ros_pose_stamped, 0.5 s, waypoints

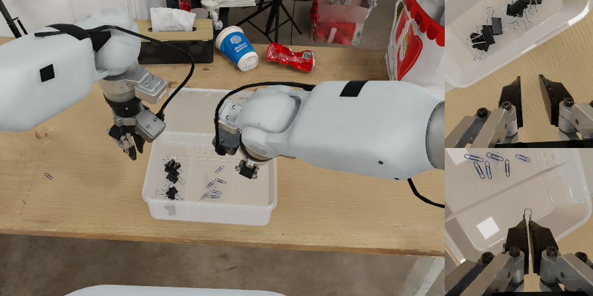R 607 -61 122, 43 3 -90, 83 -41 38, 6. L 636 176 118, 8 2 -100, -87 49 -6, 18. Camera 8 -15 865, 66 1 -75, 4 -100 1
right_pose: {position: {x: 0.6072, y: -0.0612, z: 0.1222}, orientation: {x: 0.818, y: 0.531, z: 0.193, w: 0.106}}
right_gripper: {position: 0.0065}
left_pose: {position: {x: 0.6364, y: 0.1763, z: 0.1178}, orientation: {x: -0.504, y: 0.863, z: -0.013, w: 0.038}}
left_gripper: {position: 0.0180}

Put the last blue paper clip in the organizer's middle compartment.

right_pose: {position: {x: 0.6127, y: 0.0054, z: 0.1127}, orientation: {x: 0.893, y: 0.376, z: 0.230, w: 0.095}}
right_gripper: {position: 0.0000}
left_pose: {position: {x: 0.6502, y: 0.2770, z: 0.0972}, orientation: {x: -0.471, y: 0.881, z: 0.001, w: 0.041}}
left_gripper: {position: 0.0183}
